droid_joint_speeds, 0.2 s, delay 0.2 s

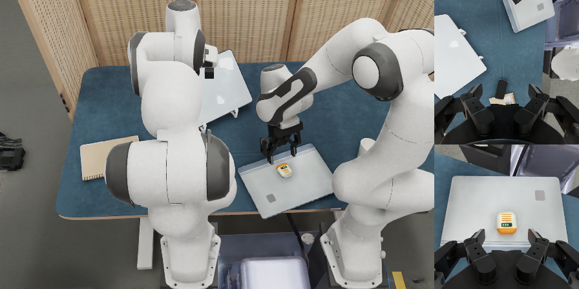R joints -8 12 39 -146 -5 130 148, 281 -58 67, -39 -16 -90, -38 92 0, 78. L joints 0 -40 1 -153 1 112 46, 326 252 312, -3 0 -100, -100 2 3, 85. Camera -523 176 1251, 59 -1 -81, -1 -100 0

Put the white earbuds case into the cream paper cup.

[0.00, 0.01, 0.00, 0.00, -0.01, 0.01, 0.00, 0.09, 0.00, 0.00, 0.00, 0.00, 0.00, 0.00, 0.00, 0.00]
